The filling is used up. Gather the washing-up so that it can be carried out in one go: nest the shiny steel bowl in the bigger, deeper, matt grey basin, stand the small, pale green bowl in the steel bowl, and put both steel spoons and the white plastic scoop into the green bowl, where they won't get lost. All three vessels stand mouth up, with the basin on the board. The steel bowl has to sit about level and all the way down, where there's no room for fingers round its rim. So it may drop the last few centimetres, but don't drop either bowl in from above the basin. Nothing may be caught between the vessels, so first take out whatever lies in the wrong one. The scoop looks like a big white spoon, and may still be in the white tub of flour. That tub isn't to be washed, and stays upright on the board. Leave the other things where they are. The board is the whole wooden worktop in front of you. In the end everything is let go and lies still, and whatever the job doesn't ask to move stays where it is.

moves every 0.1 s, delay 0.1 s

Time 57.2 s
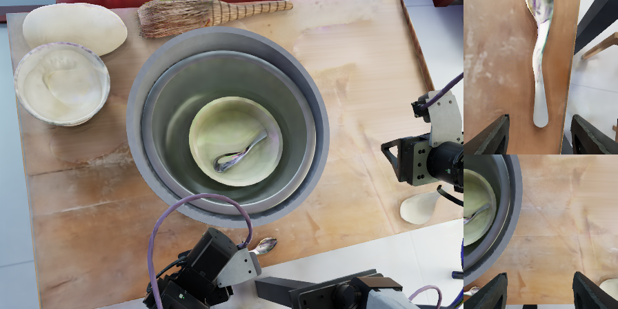C570 R609644296490589545598500520047 L545705247549586516533499406046

L506506503
L505506503
L505506503501498500495
L505505505501498500495
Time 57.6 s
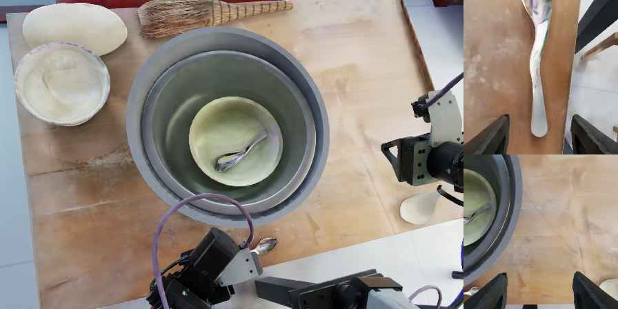C570 R609644296490589545598500520047 L546708247549586516533499405045

L505505505
L505505505
L505506504
L504506504
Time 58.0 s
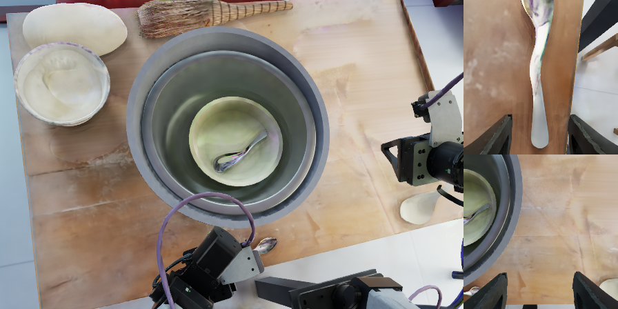C570 R609644296490589545598500520047 L547710248549586515533498405041

L504506504
L505506505
L505505505
L503505504
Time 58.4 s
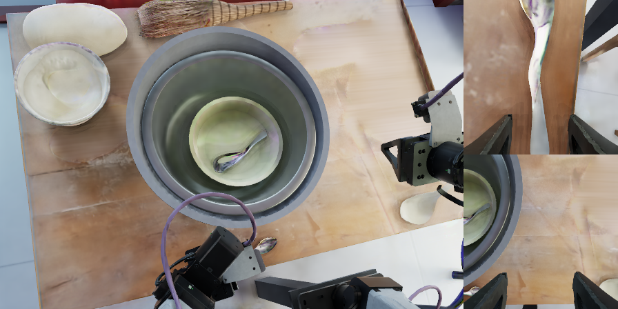C570 R609644296490589545598500520047 L549712248549586515532498405041

L501504504
L500505503
L500505502
L500500500500500500500
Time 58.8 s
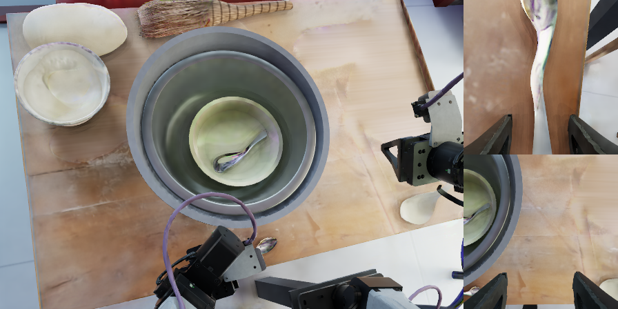C570 R609644296490589545598500520047 L549713249550585516533499405041

L500500500500500500500
hold
hold
L500500498500500500460
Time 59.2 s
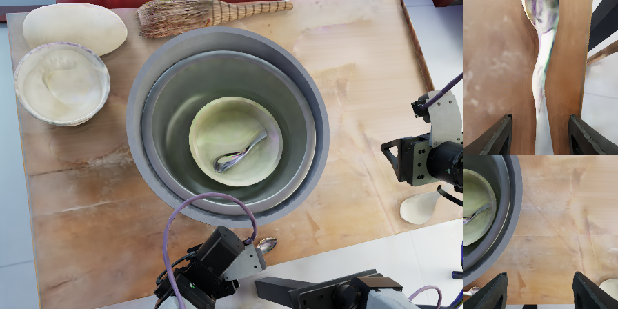C570 R609644296490589545598500520047 L550713249551585517533499405041

L500500498500500500460
L500501498499500501481
L500500498499500501490
L499500499499500501490
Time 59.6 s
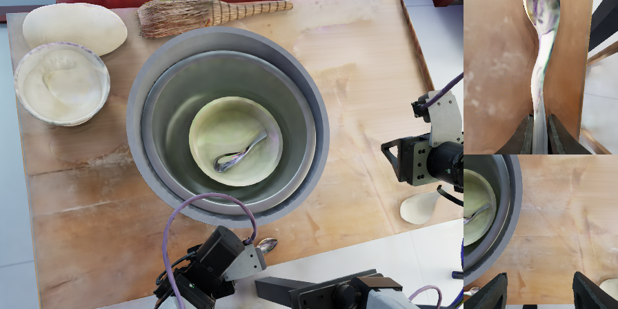C570 R609644296490589545598500520047 L550713249551584517533500405011

L499500499499500501490
hold
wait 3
L499489498
L498478497
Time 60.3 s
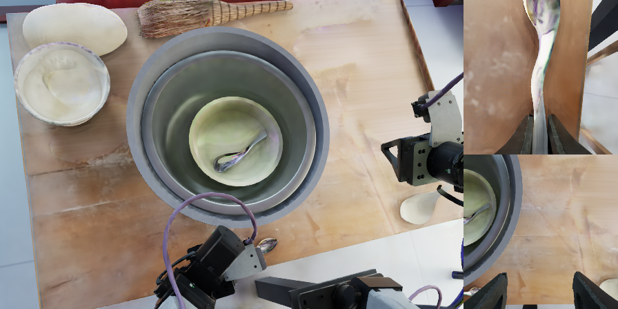C570 R609644296490589545598500520047 L550713249550585516533499405011

L499459497
L501443499
L500433498
L496431493
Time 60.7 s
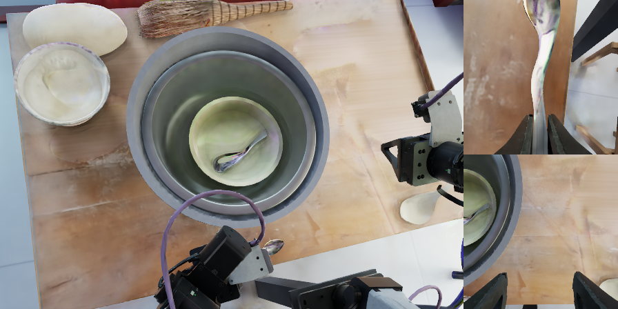C570 R609644296490589545598500520047 L550699249551584517532500405011

L492434494497500503490
L490435497496500504490
L489443515496500504490
L489450530497501504490
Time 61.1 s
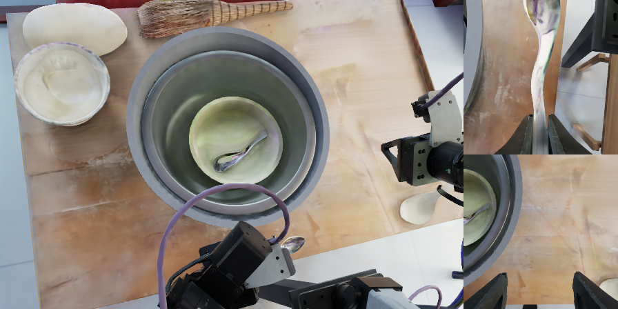C570 R609644296490589545598500520047 L550675250552584518532501405011

L491471540497502503490
L495484540498504502490
L498492538499505500490
L501493529501505499490
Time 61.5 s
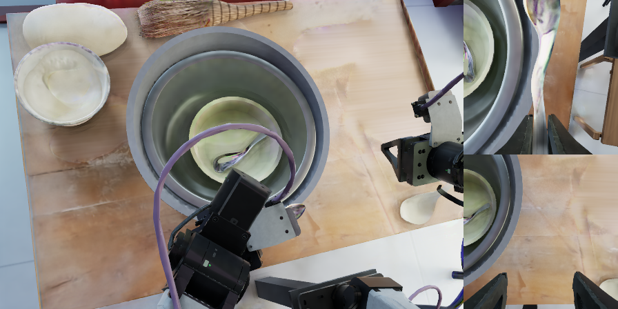C570 R609644296490589545598500520047 L546666262547587515535498406011

L502494533503504498490
L502495537504504497490
L502497547504503497490
L503498539504503497490
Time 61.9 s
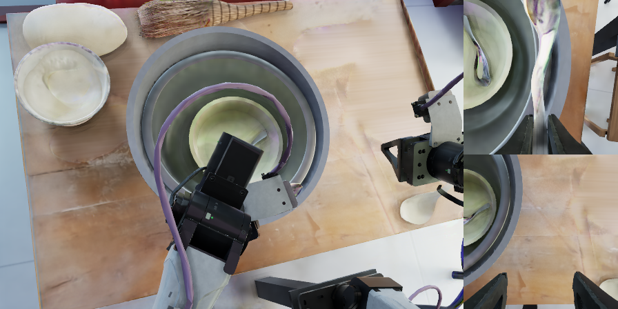C570 R609644296490589545598500520047 L545666272546588513533496406011

L503503538504503497490
L503507539504503497490
L502511547504503497490
L503508539505502497490
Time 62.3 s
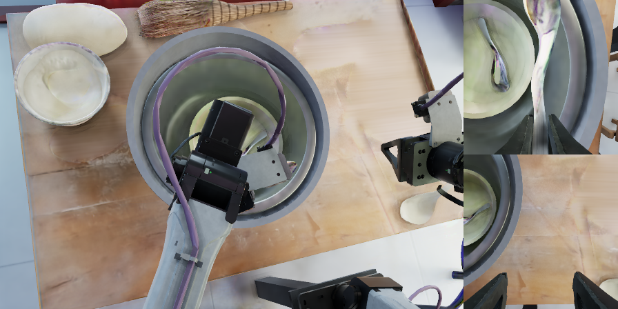C570 R609644296490589545598500520047 L545669282546588511532494406011

L503513536506502497490
L503517534507503497490
L503525540506502497490
L502521536506502497490
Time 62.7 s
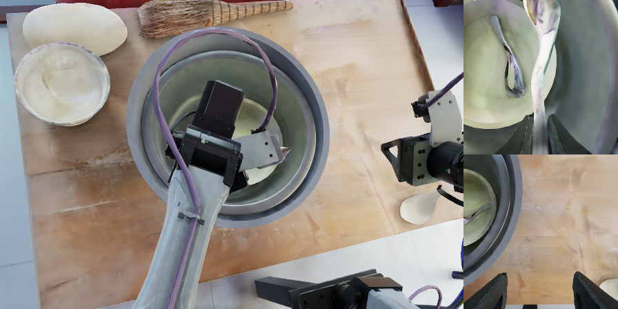C570 R609644296490589545598500520047 L544676290546589509532494405011

L503522533507502496490
L504523531508502496490
L503532531507502496490
L502531524505501497490
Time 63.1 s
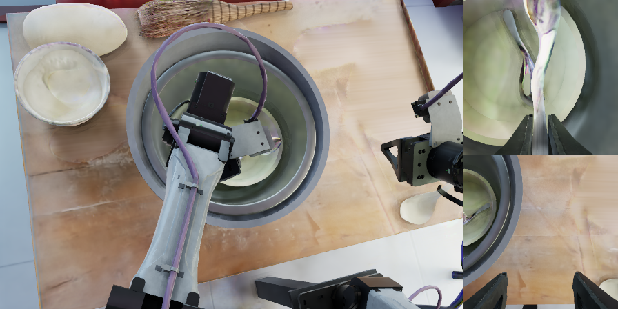C570 R609644296490589545598500520047 L544684297546588510531495405011

L501532521504501497490
L502526519505501497490
L502525520505501497490
L501525517504501498490
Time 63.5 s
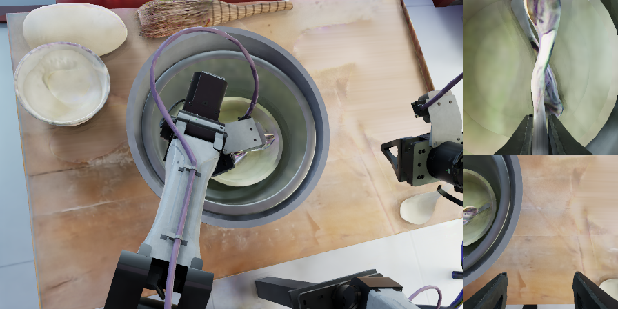C570 R609644296490589545598500520047 L544693301546588511531495405011

L501522515504501498490
L501518513504501498490
L500515512504501498490
L500514511503501498490
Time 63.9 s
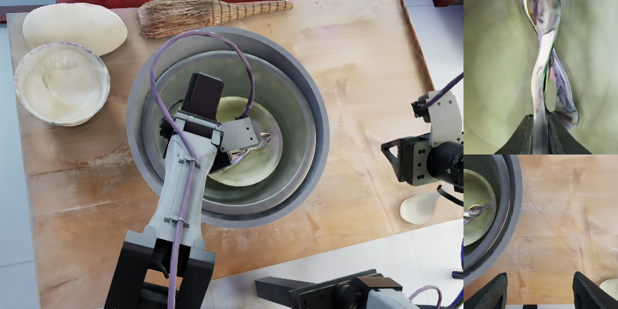C570 R609644296490589545598500520047 L544699304546588511530496405011

L500514510502501498490
L500515509502501498490
L500514510502501498490
L500510510503501497490
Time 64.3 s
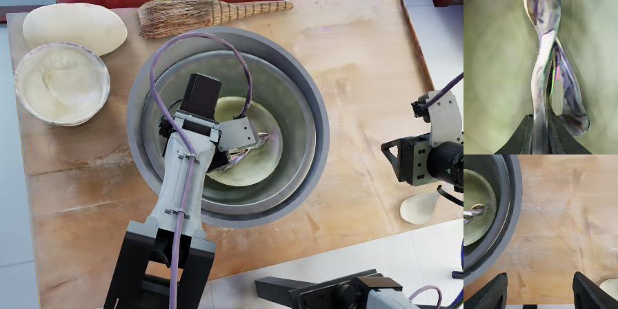C570 R609644296490589545598500520047 L544702305546588511530496405011

L501507508503500497490
L501505508503500497490
L502504506503501498490
L501505505502501498490
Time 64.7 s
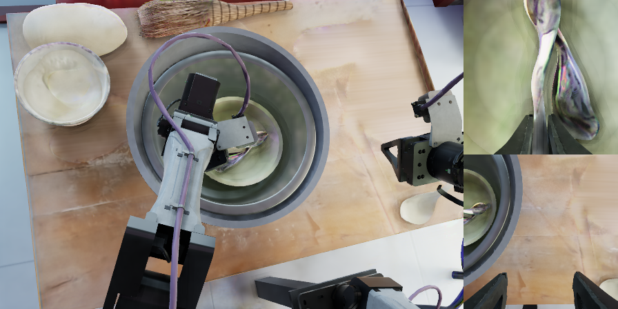C570 R609644296490589545598500520047 L544703306546588512530497405011

L501505505
L501505504
L500504502
L500502501
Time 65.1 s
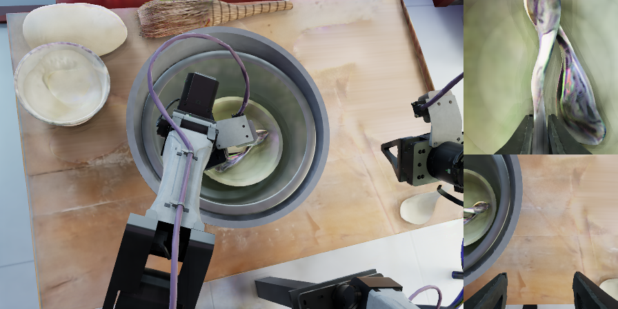C570 R609644296490589545598500520047 L544704307547587513530498404011

hold
hold
hold
hold
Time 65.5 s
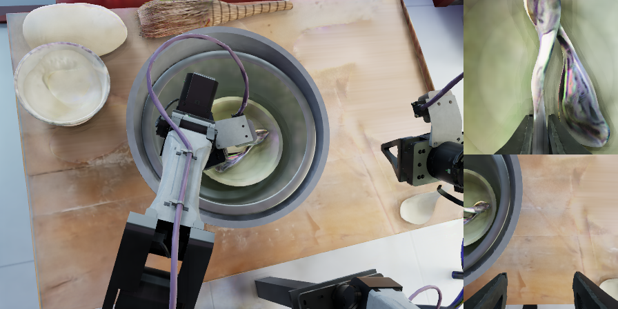C570 R609644296490589545598500520047 L544704307548587513529498404011

R510507499499505500500 L500500499500499500517
R520514498498511500500 L500500499500499500517
R531523497498517500500 L500492499500499500514
R536528497497520500500 L500483500
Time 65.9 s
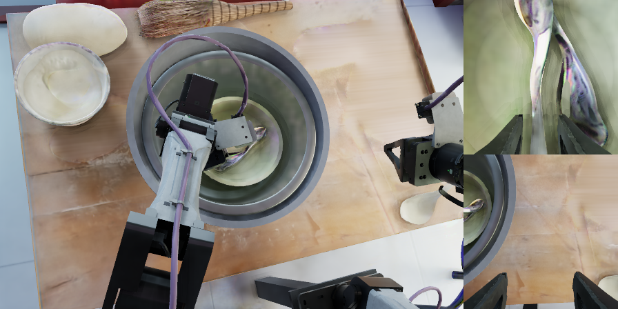C570 R612646295492589545599501515047 L544705307548587513529498404026

R530522499499517499500 L500481500
R531521501500517499500 L497466500501496500500
R533522501500519500500 L494452500502492500500
R531521500500518500500 L493448501503491500500
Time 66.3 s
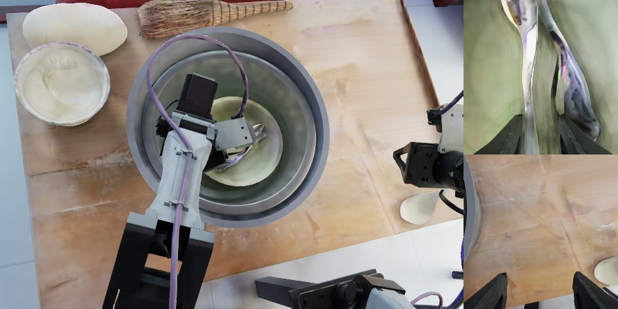C570 R622654294501591542600501496047 L543703305547587511530496405026

R530521500500518500500 L488443500503487500500
R530522500500518500500 L484445497502483501500
R531522500500518500500 L482450494500481502500
R533524500499518500500 L480449493500480502506
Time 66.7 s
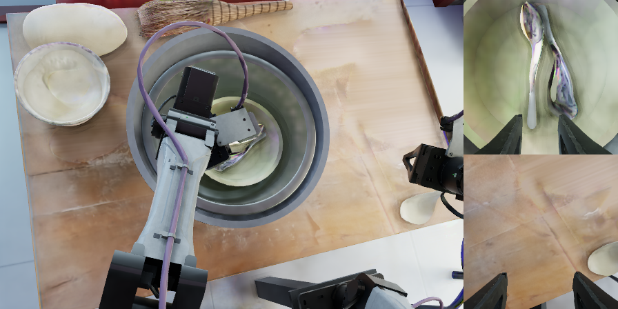C570 R631660292508591540598501478047 L541690305547586517539497408026

R534525500499519500500 L479449492500479502506
R532526500498518500500 L479451493501479502500
R533526499498519500500 L479449493501478502500
R534526500499519500500 L478447492501478502500
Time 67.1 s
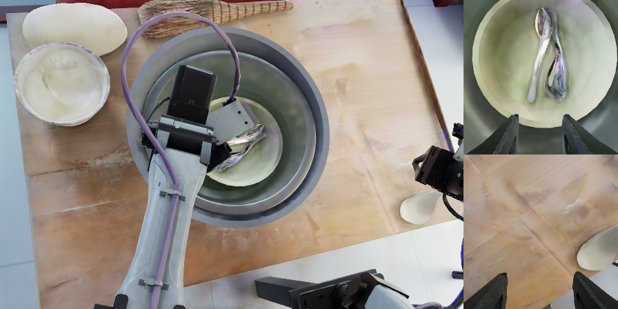C570 R641667291514592536592501461047 L536678302543587524555496416032

R533525499499519500500 L479450493501479502500
R535527498498520501500 L475451490501478502505
R536528498499521501500 L472453487501476502505
R533526498499519500500 L474459487500479503500
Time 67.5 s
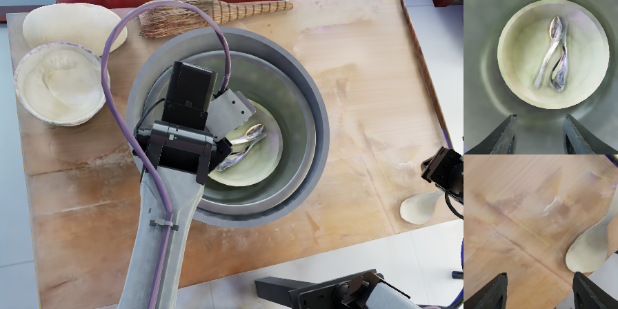C570 R650674291520593532583501444047 L532666300538587531569496427035

R533527497499519500500 L471460485501478503500
R535527497499520500500 L468462483501477502500
R532525496499519501500 L469467484501479502500
R533528495498520501500 L466468482502478502500
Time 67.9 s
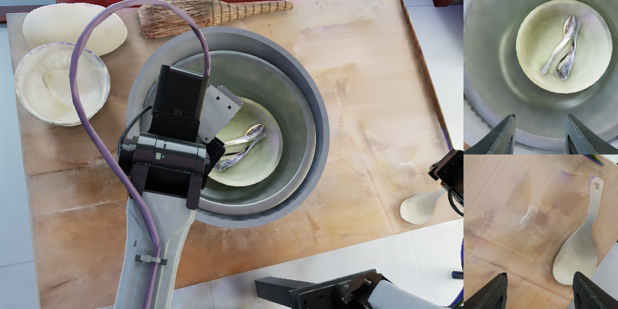C570 R660681290524593526571502429047 L524657297531588537581496442036

R534528495498521501500 L464469480502477502500
R530525495498518501500 L467474481502480503500
R528521496499516500500 L463478479502479503506
R527515498500515499500 L461482477501479503506
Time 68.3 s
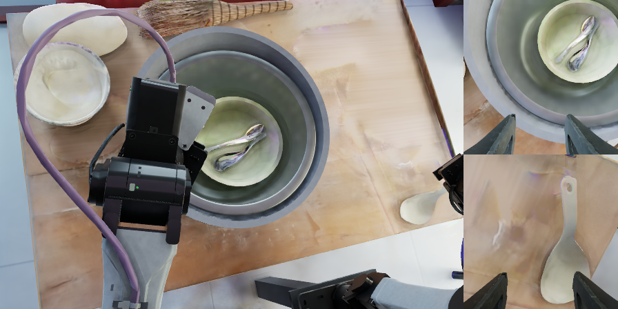C570 R669690288525595519557501418047 L515650292523588542591496458037

R525512499500514498500 L462486478501480502500
R518508500500510498500 L461491474500480502500
R511503500500506498500 L460494473500480502500
R508500500501504498500 L461496474500480503500
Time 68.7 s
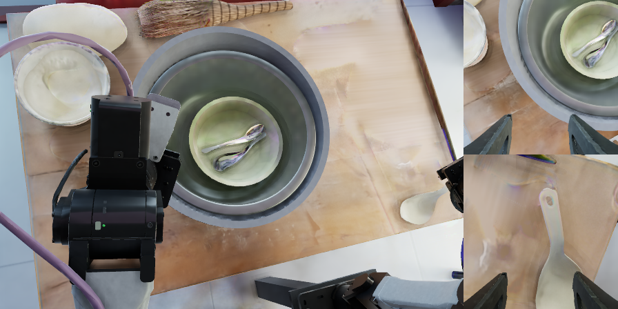C570 R674693288527595516548501412047 L504647287515588546597496475042

R507500499500503499500 L460495473500480503505
R506501499 L460494473500480503505
R505501498 L461495474500481503500
R504502498 L466495475500483503500
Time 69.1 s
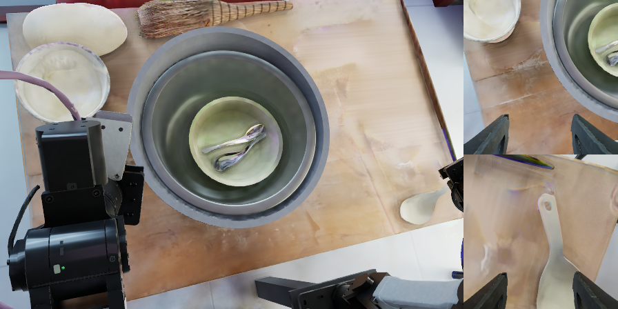C570 R675693288528595516546501411047 L492647280506588547600496494046

R503502499 L471496477500485502500
R502501500 L475496480500487502500
L479496483500489502500
L485497486500492503500
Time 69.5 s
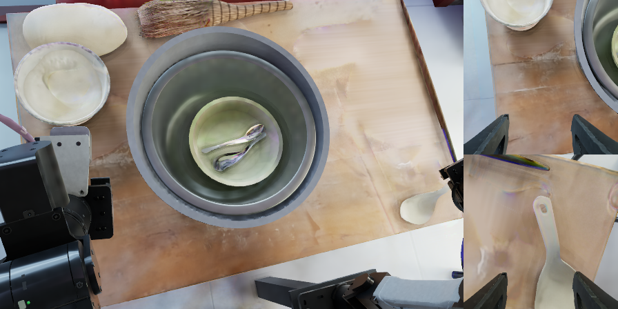C570 R676694288528595515545501411047 L483646275499588547600496508046

L488497487500493503500
L490496488501494503500
L489495488501494503500
L489495489501494503500
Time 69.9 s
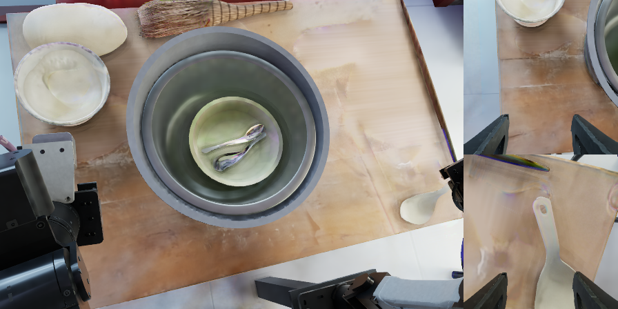C570 R676693288529595515545501411047 L479647273497588547599496514046

L490496489500494503500
L491496489500495502500
L493496490500496503500
L495496492501497503500
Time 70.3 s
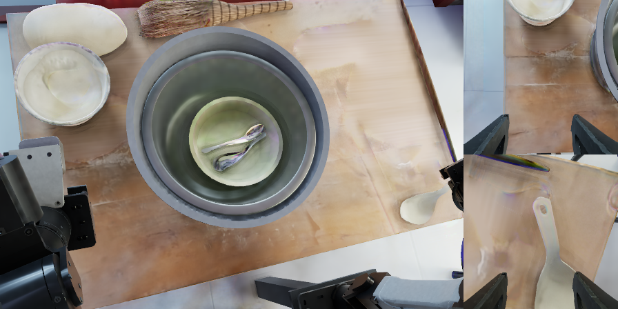C570 R676693288529595515545501411047 L477647271495588546598496518046

L498495493501498503500
L498495494501498503500
L498495494501498503500
L498495494501498503500
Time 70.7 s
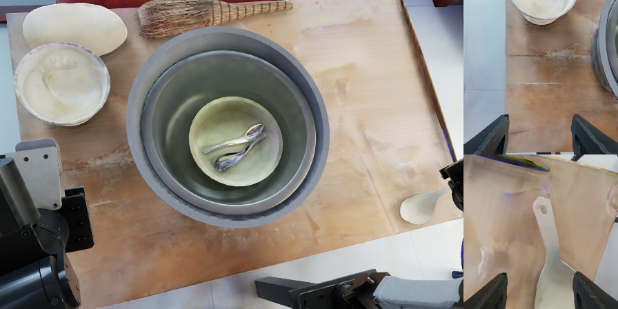C570 R676693288529595515545501411047 L476647271494588546598496519046

L498496495501498503500
L498498496
L498501498
L499502500
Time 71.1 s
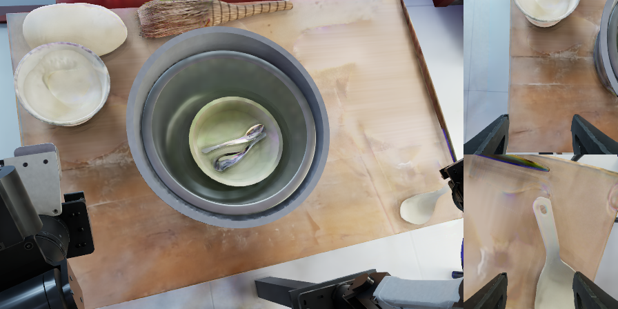C570 R676693288529595515545501411047 L476645270491588548598499520046

hold
hold
hold
hold
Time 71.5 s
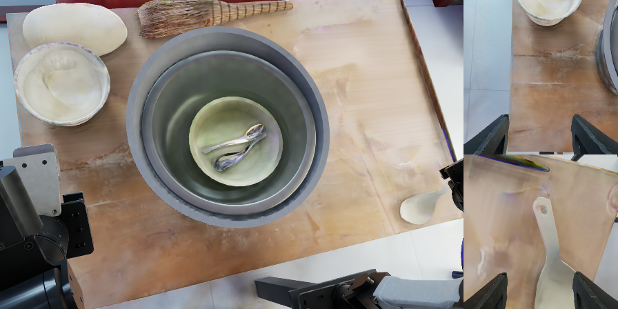C570 R676693288529595515545501411047 L476645269491588547598499521046

R505506499
R509513498
R513520499500499500500
R512523500
R509523501
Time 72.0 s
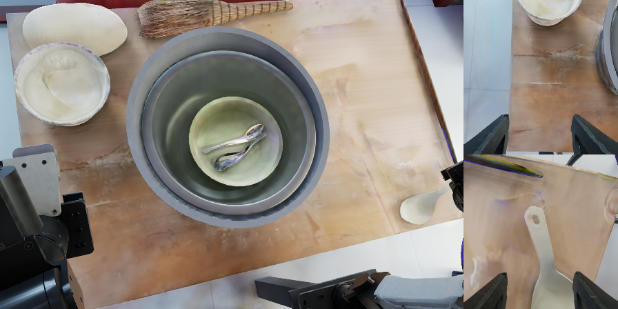C570 R679696288529595514544500410047 L476645269491588547598499521046

R505521501
R502518500
R500516499
R499515499
